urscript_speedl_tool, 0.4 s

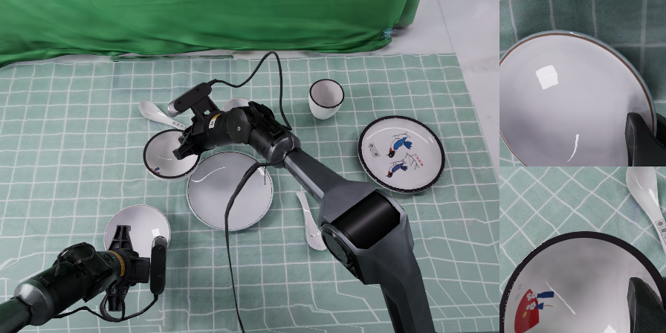R -109 799 446, -57 77 29, 65 21 73, 12. L -201 848 198, 6 96 27, -4 27 -96, 7. Camera 885, 2 90 43, 100 -2 0

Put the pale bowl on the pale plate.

speedl(in_tool([-0.039, 0.081, -0.073, -0.01, -0.02, 0.01]), a=5) # right
rq_move(255) # right
speedl(in_tool([0.046, -0.045, -0.033, 0.00, 0.02, 0.06]), a=5) # left
rq_move(255) # left
